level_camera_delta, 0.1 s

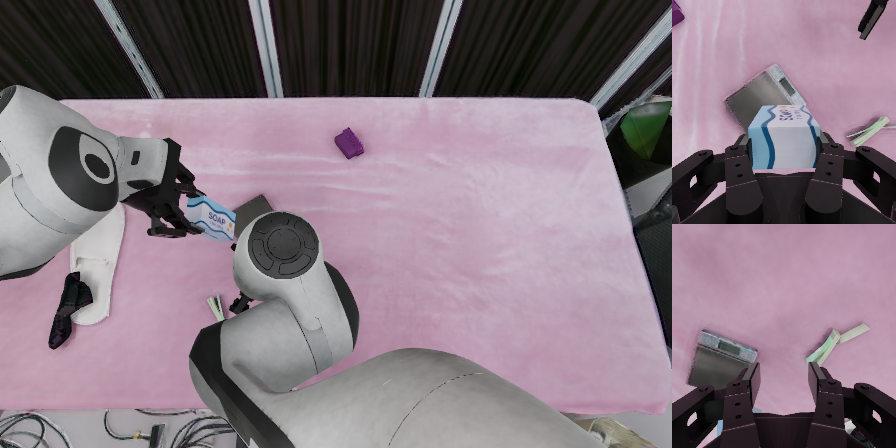R -133 702 180, -25 96 14, -49 -1 -87, 42. L -244 687 300, 41 91 1, -2 2 -100, 48. Camera 861, 0 93 38, 100 0 0

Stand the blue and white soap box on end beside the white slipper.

R472527499496516491499 L463513521497499516490
